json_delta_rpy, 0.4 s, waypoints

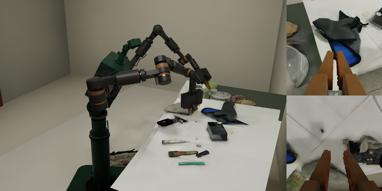R 623 -24 79, 2 23 -97, -86 -49 -13, 15. L 764 236 165, 53 -49 -70, -68 -74 0, 3. Base. Head -14 62. Camera 481 -1760 820, -9 93 -34, 100 10 0

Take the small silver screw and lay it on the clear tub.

{"right": {"position": {"x": 3.2, "y": 18.9, "z": -17.5}, "rotation": {"roll": -18.1, "pitch": -4.9, "yaw": 17.8}, "grip": 0.19}, "left": {"position": {"x": 80.4, "y": 134.1, "z": -3.7}, "rotation": {"roll": 0.4, "pitch": -0.5, "yaw": 1.3}, "grip": 0.00}}
